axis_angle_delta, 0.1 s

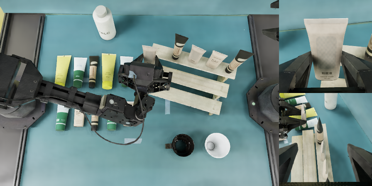R 90 -254 404, 33 80 -50, 92 -39 0, 62. L 108 -10 182, 95 -16 -28, -16 -99 2, 33. Camera -173 -2 778, 27 3 -96, 2 -100 -3

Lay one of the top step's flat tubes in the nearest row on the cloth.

right position: 0.0 0.0 0.0; rotation: -0.72 0.68 0.13 0.1
left position: -2.3 2.4 -1.0; rotation: 0.23 0.96 0.15 5.9; gripper: 2.2
